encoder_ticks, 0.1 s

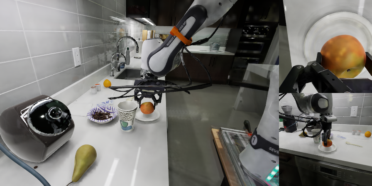R joints -10 11 -8 -136 0 148 66, 483 -155 51, 0 -1 -100, 99 13 0, 73. Camera 368 491 422, 22 -89 -40, -97 -26 4
1935,2169,1960,495,2050,3728,2803,73

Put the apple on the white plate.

1931,2199,1965,506,2068,3744,2794,40
